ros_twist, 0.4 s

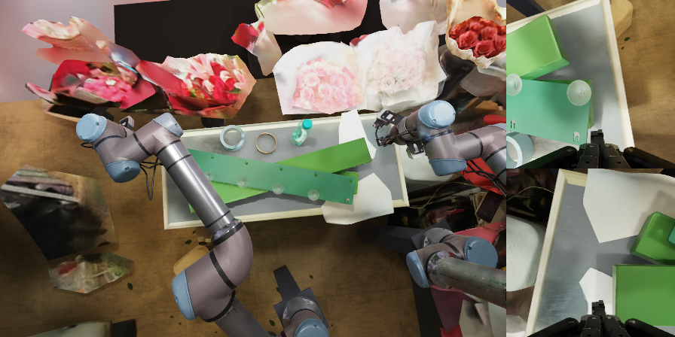R 462 -241 157, 0 0 -100, 15 99 0, 0. L 783 524 163, -11 -21 -97, 49 84 -24, 0. Camera 444 295 1176, 13 -6 -99, -43 -90 0

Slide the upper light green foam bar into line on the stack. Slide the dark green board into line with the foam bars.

right_twist: {linear: {x: -0.001, y: 0.000, z: -0.008}, angular: {x: 0.00, y: 0.00, z: 0.00}}
right_gripper: {position: 0.000}
left_twist: {linear: {x: -0.003, y: 0.000, z: -0.019}, angular: {x: 0.01, y: -0.01, z: 0.00}}
left_gripper: {position: 0.000}
